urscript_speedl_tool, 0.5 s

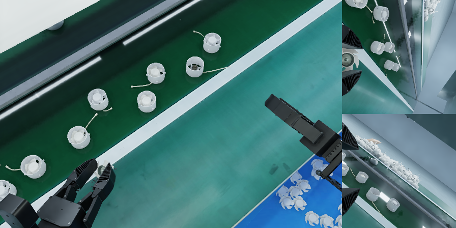R 218 585 321, -61 15 77, 55 79 28, 61. L -144 629 190, 42 26 87, 89 -32 -33, 36. Camera 768, 0 89 45, 100 0 0

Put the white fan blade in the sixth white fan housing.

speedl(in_tool([-0.045, -0.106, 0.138, 0.53, 0.06, 0.97]), a=5) # right
rq_move(89) # right
speedl(in_tool([0.118, 0.086, 0.143, -0.90, 0.42, 0.01]), a=5) # left
rq_move(176) # left
